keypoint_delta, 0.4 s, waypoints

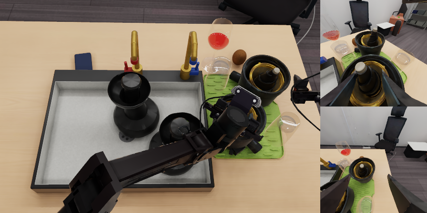R 418 604 439, -2 41 91, 100 0 2, 86. L 252 710 403, 55 42 72, 79 0 -61, 54. Camera 853, 3 87 50, 100 -3 0

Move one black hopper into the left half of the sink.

R500500500496500500505500500 L379401477556471428539488504
